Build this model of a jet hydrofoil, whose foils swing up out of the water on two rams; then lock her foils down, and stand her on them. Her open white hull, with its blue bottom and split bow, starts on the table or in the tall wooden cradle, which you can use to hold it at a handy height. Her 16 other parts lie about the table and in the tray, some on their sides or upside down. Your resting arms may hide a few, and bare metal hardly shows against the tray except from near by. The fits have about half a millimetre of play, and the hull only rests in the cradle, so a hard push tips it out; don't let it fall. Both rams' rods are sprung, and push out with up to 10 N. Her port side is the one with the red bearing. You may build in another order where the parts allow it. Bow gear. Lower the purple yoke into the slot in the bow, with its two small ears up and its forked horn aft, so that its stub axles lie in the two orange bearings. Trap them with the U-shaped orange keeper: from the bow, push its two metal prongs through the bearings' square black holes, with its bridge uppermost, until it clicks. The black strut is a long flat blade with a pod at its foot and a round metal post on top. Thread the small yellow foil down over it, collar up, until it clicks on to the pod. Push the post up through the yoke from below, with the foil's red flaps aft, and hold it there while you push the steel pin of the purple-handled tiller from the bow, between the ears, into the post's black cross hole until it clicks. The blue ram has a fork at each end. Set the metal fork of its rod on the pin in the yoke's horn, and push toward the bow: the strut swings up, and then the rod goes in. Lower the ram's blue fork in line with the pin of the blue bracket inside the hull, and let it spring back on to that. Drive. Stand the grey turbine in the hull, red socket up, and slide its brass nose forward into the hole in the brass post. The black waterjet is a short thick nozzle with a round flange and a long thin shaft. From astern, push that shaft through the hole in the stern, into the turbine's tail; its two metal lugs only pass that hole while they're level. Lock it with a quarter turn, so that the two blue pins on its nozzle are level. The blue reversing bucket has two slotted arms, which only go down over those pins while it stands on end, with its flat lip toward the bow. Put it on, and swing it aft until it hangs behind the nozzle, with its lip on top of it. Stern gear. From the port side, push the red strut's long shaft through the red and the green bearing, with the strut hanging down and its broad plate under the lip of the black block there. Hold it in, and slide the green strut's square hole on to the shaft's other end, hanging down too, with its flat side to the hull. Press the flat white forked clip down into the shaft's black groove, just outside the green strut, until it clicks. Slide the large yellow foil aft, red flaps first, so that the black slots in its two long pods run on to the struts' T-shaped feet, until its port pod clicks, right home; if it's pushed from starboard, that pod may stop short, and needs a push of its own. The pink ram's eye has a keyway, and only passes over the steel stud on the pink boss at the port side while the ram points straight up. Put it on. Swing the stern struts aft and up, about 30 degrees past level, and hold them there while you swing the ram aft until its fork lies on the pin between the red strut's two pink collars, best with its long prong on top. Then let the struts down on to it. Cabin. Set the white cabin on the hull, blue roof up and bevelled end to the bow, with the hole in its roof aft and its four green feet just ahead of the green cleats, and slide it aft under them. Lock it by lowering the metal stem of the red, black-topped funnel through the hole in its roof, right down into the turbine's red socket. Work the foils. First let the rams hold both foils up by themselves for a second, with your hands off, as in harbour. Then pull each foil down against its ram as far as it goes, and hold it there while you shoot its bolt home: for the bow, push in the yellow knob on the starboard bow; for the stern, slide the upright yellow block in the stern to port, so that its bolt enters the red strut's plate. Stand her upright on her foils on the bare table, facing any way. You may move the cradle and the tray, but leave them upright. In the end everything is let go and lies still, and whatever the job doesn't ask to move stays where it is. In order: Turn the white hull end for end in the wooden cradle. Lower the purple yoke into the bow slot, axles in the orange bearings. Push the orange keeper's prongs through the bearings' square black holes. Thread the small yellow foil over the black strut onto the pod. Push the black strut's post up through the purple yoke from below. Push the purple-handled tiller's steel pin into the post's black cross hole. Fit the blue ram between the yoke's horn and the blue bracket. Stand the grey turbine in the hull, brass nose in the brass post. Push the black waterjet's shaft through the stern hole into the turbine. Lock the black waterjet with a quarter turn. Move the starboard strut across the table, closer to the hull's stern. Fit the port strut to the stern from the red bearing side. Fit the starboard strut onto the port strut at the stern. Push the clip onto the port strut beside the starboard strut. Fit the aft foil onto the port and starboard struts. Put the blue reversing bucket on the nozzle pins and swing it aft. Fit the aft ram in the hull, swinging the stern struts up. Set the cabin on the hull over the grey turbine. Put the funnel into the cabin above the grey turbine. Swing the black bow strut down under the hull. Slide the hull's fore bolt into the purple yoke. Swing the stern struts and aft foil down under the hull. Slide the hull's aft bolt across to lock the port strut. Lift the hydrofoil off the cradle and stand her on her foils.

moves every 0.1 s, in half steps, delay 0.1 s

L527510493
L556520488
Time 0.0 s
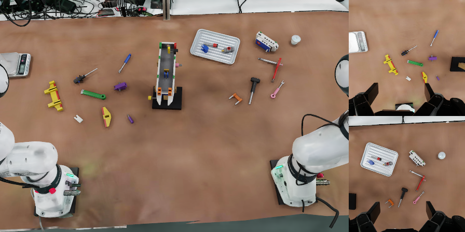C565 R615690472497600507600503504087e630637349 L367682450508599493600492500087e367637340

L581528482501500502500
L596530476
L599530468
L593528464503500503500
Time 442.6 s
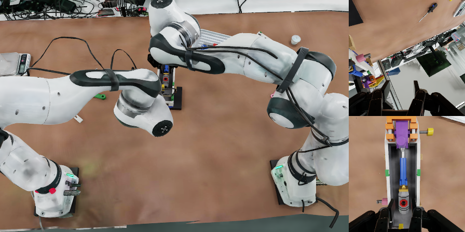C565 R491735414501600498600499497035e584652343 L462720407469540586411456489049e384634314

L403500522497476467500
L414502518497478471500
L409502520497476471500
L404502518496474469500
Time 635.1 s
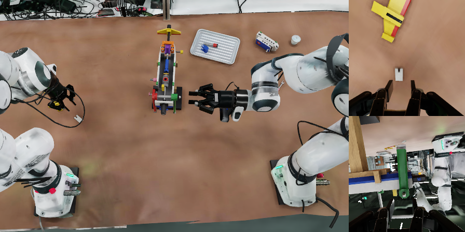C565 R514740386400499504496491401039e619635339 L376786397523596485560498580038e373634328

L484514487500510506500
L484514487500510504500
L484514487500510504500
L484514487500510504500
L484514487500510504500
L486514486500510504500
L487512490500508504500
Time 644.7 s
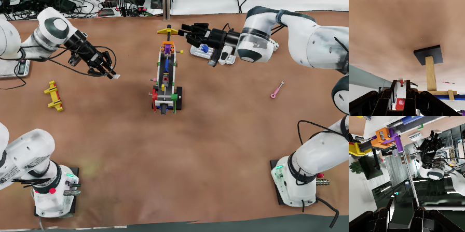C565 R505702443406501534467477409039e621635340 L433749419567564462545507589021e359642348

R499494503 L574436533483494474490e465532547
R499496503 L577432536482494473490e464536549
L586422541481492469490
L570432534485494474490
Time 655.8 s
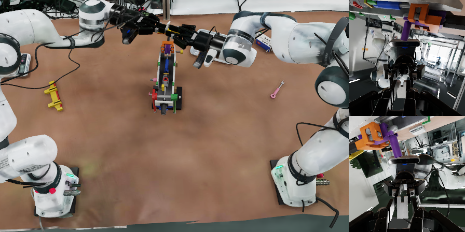C565 R492707446407495536466477409039e613639350 L491707448594500465534523591021e359671380

R499500498500500500461
R500500500500500500461
R498500501500500500462
R498500501500500500477
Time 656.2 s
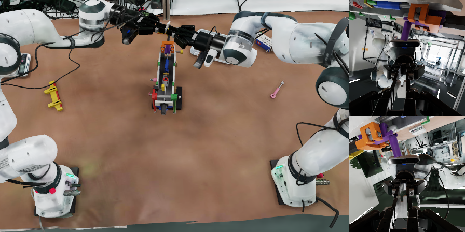C565 R493706446407495536466477409015e614639349 L491707448594500465534523591021e359671380

R498500501500500500493
hold
hold
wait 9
R498500501500500500538
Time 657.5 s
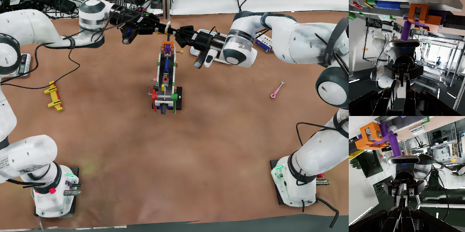C565 R493706446407495536466477409000e614639349 L491707448594500465534523591021e359671380

R498500501500500500538
R498500501500500500537
R498500501500500500525
R498500501500500500512
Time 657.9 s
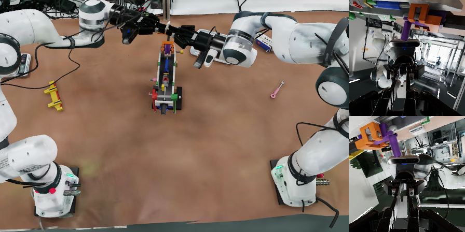C565 R493706446407495536466477409031e614639349 L491707448594500465534523591021e359671380

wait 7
R501496502
R503490503499500498500
R508486503498500496500
R510482504498500494500
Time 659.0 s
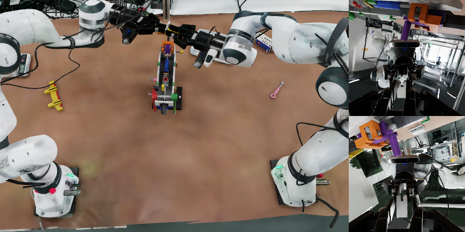C565 R493706446407495536465477409038e614639349 L491707448594500465534523591021e359671380

R512480504497498493500
R513478501495498493500
R512480502493496494500
R510482503493496494500
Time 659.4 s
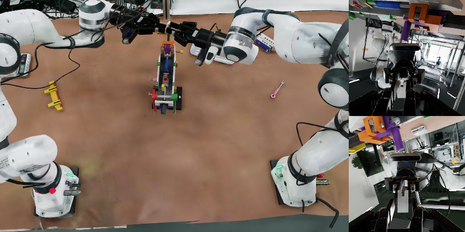C565 R493703447407497537464479409038e614639348 L491707448594500465534523591021e359671380

R504490505494496496500
R499494507495498498500
R496500506495498498500
R493504505493498499500
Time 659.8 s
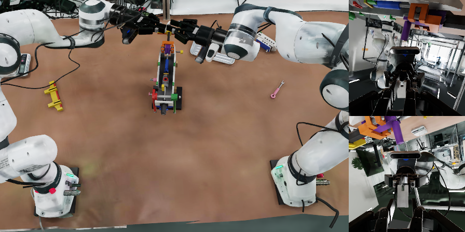C565 R493701448407498537464480409038e615638347 L491707448594500465534523591021e359671380

R493506503493498499500
R493506503493496499500
R494508502493496499500
R494508502493496499500
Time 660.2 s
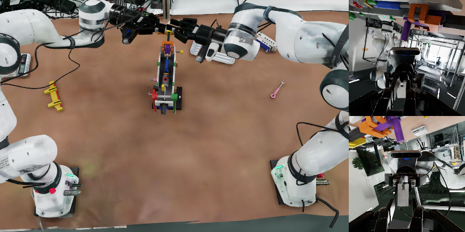C565 R493700448407498537464480409038e615638347 L491707448594500465534523591021e359671380

R494510502493496499500
R494510502493496499500
R494510502493496499500
R494510502493496499500
R494510502495496498500
R494508502
R495508504
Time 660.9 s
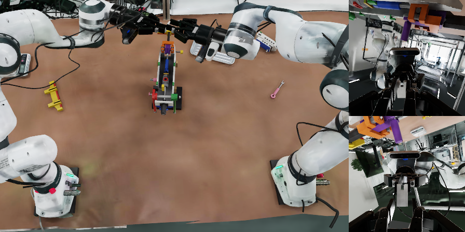C565 R493700448407499536465478409038e615638347 L491707448594500465534523591021e359671380

R495508504
R495508504
R495508504
R495508504
R497508503
